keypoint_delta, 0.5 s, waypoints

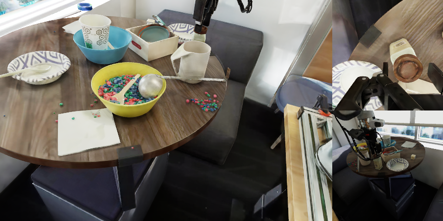R 144 269 711, 0 100 1, -50 1 -87, 60. Camera 382, 7 67 74, 100 -10 0

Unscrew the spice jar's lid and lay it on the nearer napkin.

R496507503502500503497499495
